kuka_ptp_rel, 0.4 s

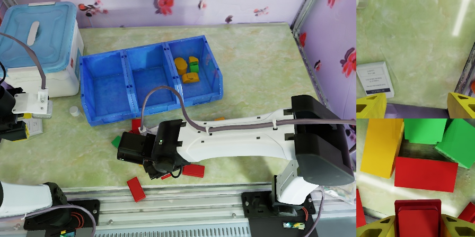R joints 77 99 70 -51 12 54, 110 22 66, 22 11 -97, 38 -93 -2, 31. L joints 19 78 74 -86 0 99, 200 371 169, -1 0 -100, -99 -16 1, 51. Camera -106 -15 707, 50 -2 -87, -5 -100 0

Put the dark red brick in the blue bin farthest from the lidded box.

R: PTP_REL {A1 -10.54, A2 -4.35, A3 3.37, A4 -4.53, A5 -3.45, A6 -6.99}
R: GRIP(0.0)
L: GRIP(51.0)
